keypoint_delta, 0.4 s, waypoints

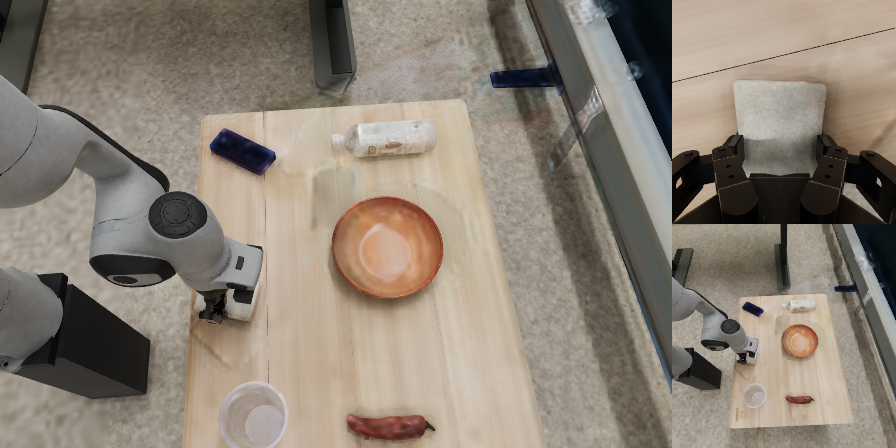R -212 908 303, -1 100 0, -16 0 -99, 57. Camera 931, -1 89 45, 100 1 0

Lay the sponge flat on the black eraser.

R498457499494499461507499540
